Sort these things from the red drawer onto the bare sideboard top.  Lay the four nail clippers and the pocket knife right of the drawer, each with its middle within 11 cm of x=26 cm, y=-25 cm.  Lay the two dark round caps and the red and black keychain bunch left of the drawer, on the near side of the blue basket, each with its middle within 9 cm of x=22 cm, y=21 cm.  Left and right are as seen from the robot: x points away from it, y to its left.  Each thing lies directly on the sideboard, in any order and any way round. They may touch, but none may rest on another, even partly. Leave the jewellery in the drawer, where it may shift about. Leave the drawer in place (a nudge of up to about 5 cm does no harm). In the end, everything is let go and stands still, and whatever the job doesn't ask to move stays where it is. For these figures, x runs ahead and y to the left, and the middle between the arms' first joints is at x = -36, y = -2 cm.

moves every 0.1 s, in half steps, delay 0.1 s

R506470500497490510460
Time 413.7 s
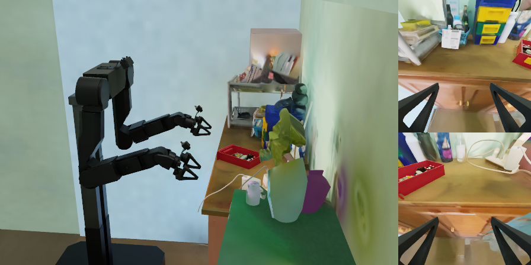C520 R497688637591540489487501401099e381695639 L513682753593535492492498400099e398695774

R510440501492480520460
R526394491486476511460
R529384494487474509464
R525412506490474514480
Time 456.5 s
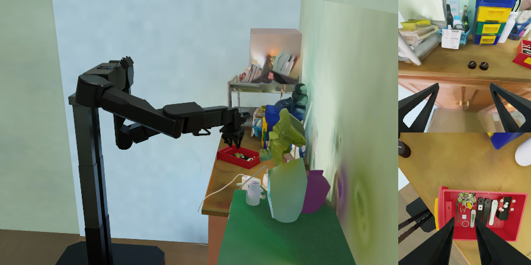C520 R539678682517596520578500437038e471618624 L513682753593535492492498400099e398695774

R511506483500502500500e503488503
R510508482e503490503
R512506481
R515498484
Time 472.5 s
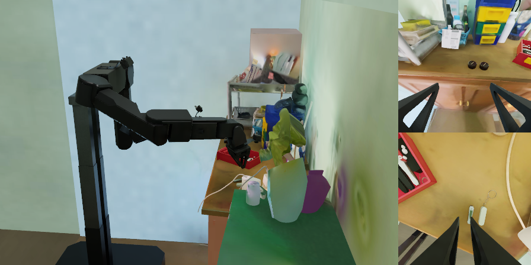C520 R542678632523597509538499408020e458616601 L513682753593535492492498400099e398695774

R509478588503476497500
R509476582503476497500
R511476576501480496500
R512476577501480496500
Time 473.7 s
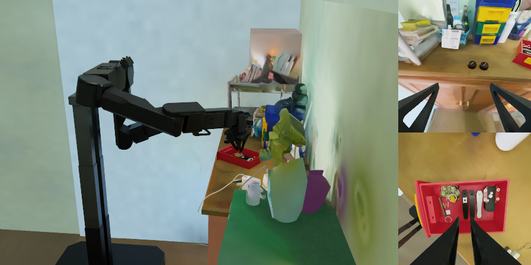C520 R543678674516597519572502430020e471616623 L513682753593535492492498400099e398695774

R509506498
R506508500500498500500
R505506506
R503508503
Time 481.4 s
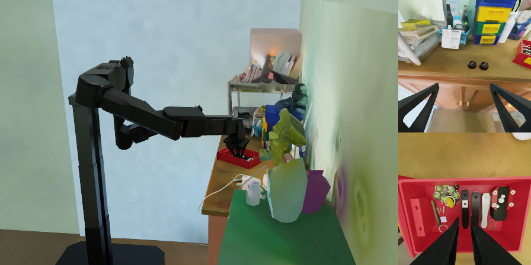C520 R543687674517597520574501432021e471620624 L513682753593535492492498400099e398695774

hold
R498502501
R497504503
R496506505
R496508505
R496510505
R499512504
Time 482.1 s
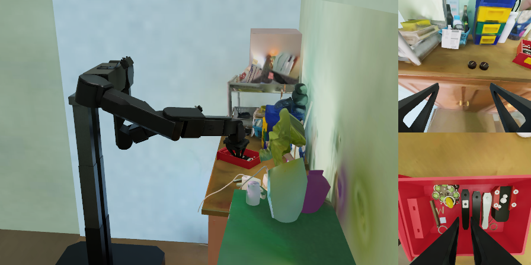C520 R542689674517597520574501432021e471621624 L513682753593535492492498400099e398695774

R499508504
R499502504
R500498506
R498498506
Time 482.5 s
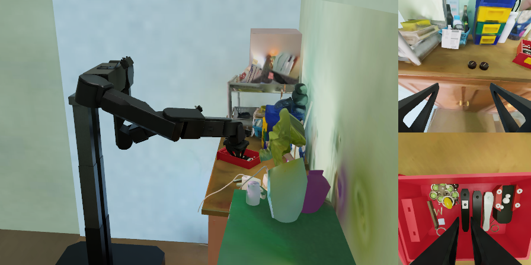C520 R542690674517597519573501432021e471622625 L513682753593535492492498400099e398695774

R500498506
R498498506
R500498506
R499498504
R499498504
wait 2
R502500499500500500486
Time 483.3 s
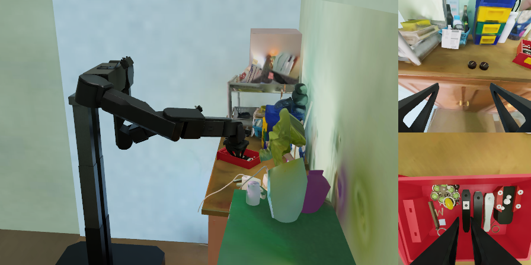C520 R542690674517597520573501432021e471622625 L513682753593535492492498400099e398695774

R503500497500500500486
R502498499500500500494
R503498497500500500494
R504494499501500498494
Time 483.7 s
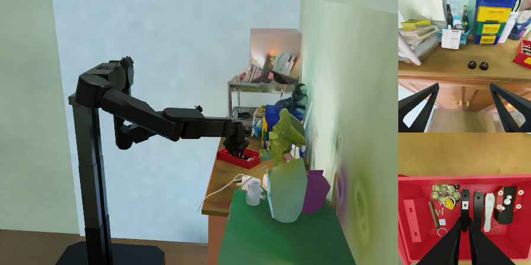C520 R542690674517597520574501433013e471622625 L513682753593535492492498400099e398695774

R505492497
R503464497
R503438497
R504414499
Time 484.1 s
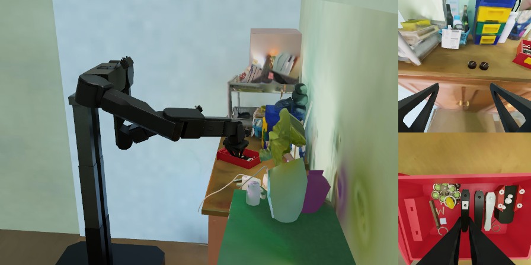C520 R542690674516597519574501432013e471622625 L513682753593535492492498400099e398695774

R511394499
R513422500504500495490
R508462502
R500488500
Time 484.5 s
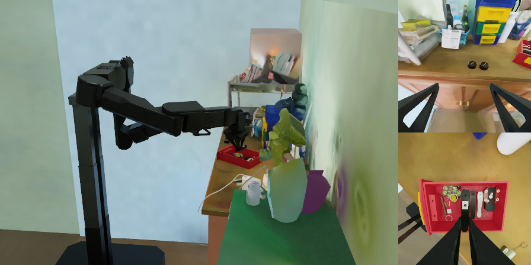C520 R542677674517597519574500433013e470615622 L513682753593535492492498400099e398695774

R500490500
R500490500
R501490498
R501492496
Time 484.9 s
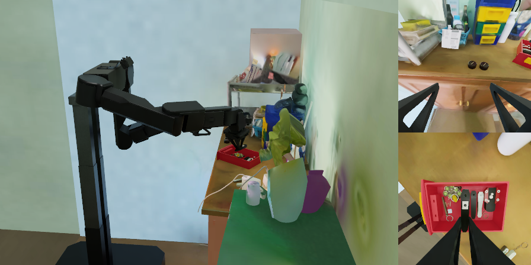C520 R542676674517597519574500433013e470615622 L513682753593535492492498400099e398695774

R503492497
R502492499
R504492501
R502494501
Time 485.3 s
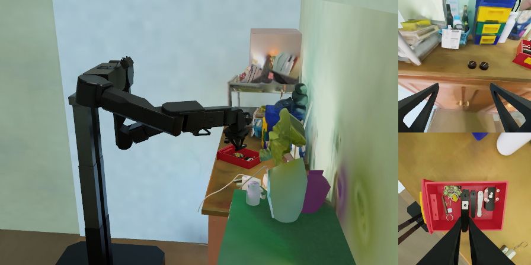C520 R542676674517597519574500433013e470615621 L513682753593535492492498400099e398695774

hold
hold
hold
R494500471500510500490
R489502440500520500490
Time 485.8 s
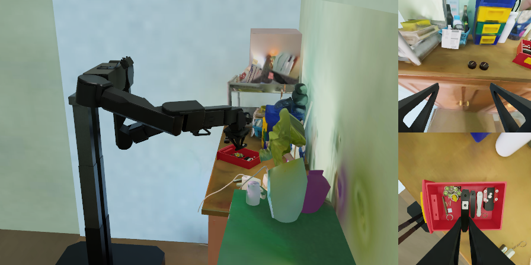C520 R542675674518597519573500432013e470615620 L513682753593535492492498400099e398695774

R482506428500520500490
R478512429499520502490
R474514442501518502490
R473520450501516504490
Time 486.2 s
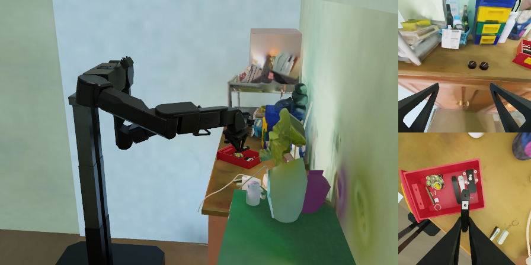C520 R541672659522596516561499421013e465614610 L513682753593535492492498400099e398695774

R474522440501518504490
R475520436501522502490
R476518441501520502490
R474524440501520504490
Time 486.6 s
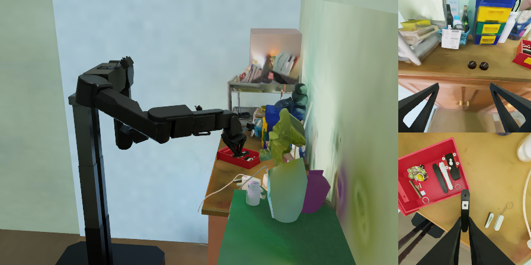C520 R538673646524596512548499412013e459615602 L513682753593535492492498400099e398695774

R476528441501522504490
R477528451501518502490
R481546465499514502490
R485556481501510502490e493518496
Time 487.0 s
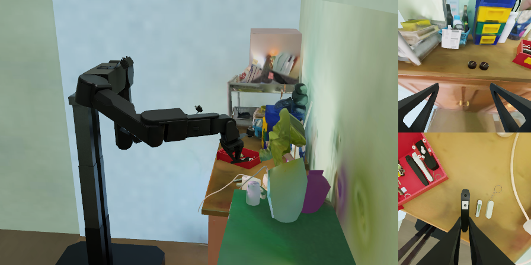C520 R536674635525596509535499406013e454615596 L513682753593535492492498400099e398695774

R485558487501506504490
R486554490498504506490
R491552489496506505490
R491554489496506505490
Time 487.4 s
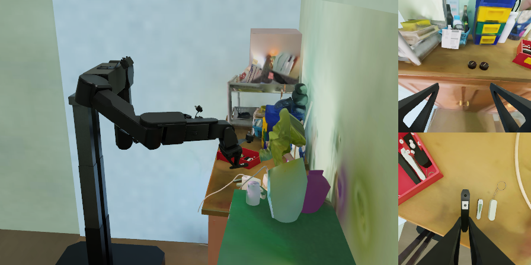C520 R535680633527596510531501405013e453618595 L513682753593535492492498400099e398695774

R492550491499504504490
R493544494497504503490
R495542494496504505490
R495540496
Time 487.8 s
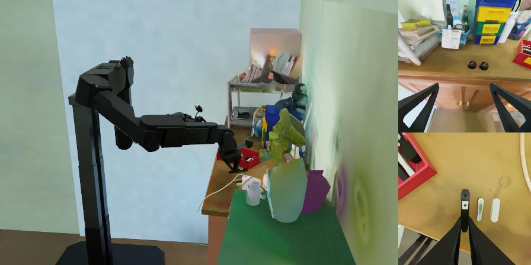C520 R534684632526596509528501404013e452620595 L513682753593535492492498400099e398695774

R496542499
R494540498497502503490
R494536498
R494528498
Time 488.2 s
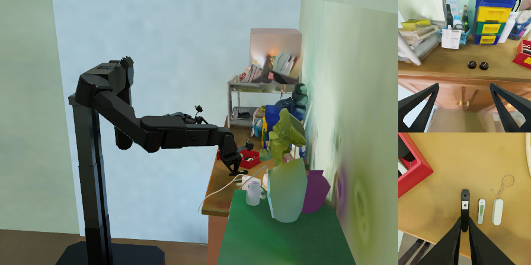C520 R534687632526596509527502404013e453621596 L513682753593535492492498400099e398695774

R495526496
R495524496
R494520498
R498510499
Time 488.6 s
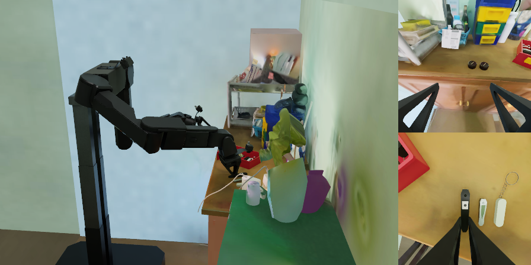C520 R534689632525596508527501404013e453622596 L513682753593535492492498400099e398695774

hold
hold
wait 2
R500502500500500500514
R500502500500500500512
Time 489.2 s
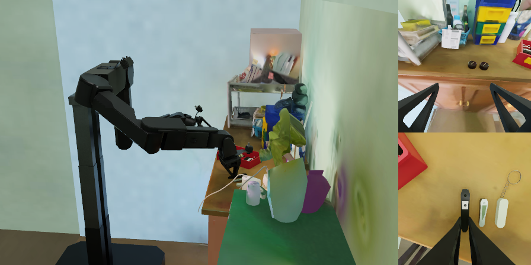C520 R534690631525597508527501404013e453622596 L513682753593535492492498400099e398695774

R500502500500500500509
hold
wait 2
R499456502500498500500
R499412502500494500500
